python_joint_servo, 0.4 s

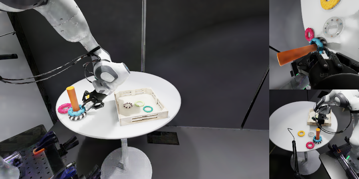R joints 9 33 -2 -118 36 110 113, 413 176 57, -55 47 -69, 52 -45 -73, 35. Camera 183 -488 530, 60 64 -49, 72 -69 -1
arm.servo_j([0.153, 0.576, -0.032, -2.054, 0.636, 1.919, 1.967])
arm.gripper.move(0.035)

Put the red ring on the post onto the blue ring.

arm.servo_j([0.279, 0.692, 0.032, -1.757, 0.445, 1.727, 1.989])
